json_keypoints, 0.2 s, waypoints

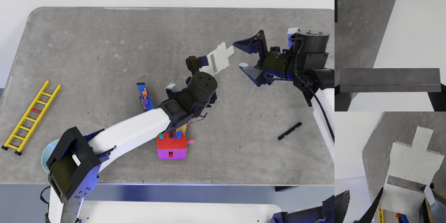R 441 -176 269, 58 66 -48, -26 -41 -88, 79. L 442 -96 203, 87 -31 -37, 46 32 83, 72. Camera 13 15 839, 41 1 -91, 2 -100 0
{"right": {"points": [371.3, -254.4, 326.3, 454.0, -155.4, 312.4, 428.8, -195.6, 225.9]}, "left": {"points": [337.4, -58.0, 247.7, 463.6, -81.2, 241.2, 421.0, -110.3, 165.3]}}

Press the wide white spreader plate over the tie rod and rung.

{"right": {"points": [365.2, -279.8, 302.1, 430.4, -173.6, 281.8, 425.3, -212.6, 213.7]}, "left": {"points": [345.0, -43.1, 250.2, 457.2, -90.3, 234.7, 434.5, -101.8, 190.3]}}
